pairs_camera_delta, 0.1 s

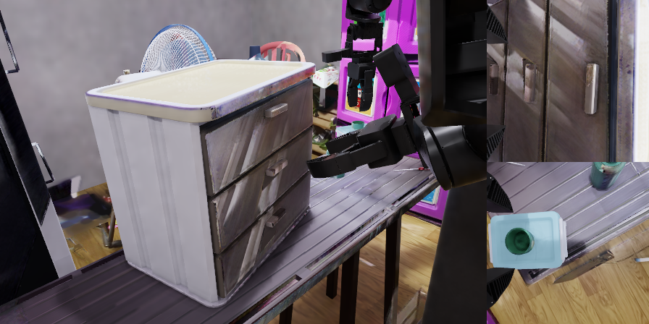R 370 -175 1076, 7 91 40, -18 -38 91, 63. L 124 -4 579, -73 24 64, 54 -38 75, 87. Camera 457, -7 -91 -40

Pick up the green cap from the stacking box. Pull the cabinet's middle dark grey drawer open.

R: position x=+3 y=+9 z=+6 rotation rx=+0.4 ry=+0.1 rz=-0.3 grip=-1 | L: position x=-10 y=+4 z=+10 rotation rx=+0.1 ry=+0.6 rz=+0.4
